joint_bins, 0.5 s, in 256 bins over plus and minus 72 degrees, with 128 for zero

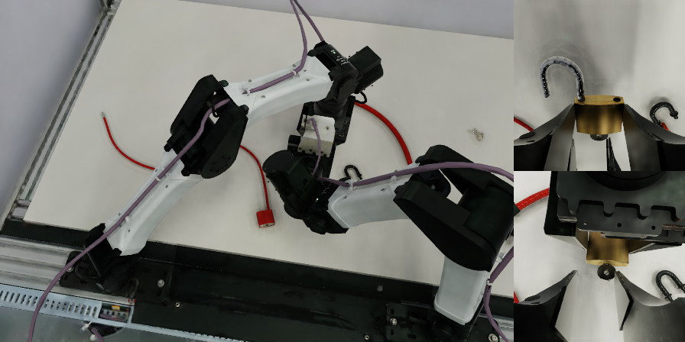R joints 61 107 45 24 59 33, 306 -31 63, 95 -6 -31, -5 -100 2, 37. L joints -46 142 128 -64 -10 -38, 360 -49 51, 30 -1 -96, -12 -99 -2, 48. Camera -197 6 867, 48 7 -87, 16 -99 1

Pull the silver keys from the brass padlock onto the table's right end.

128 128 128 128 128 128 108 128 128 128 128 128 128 14
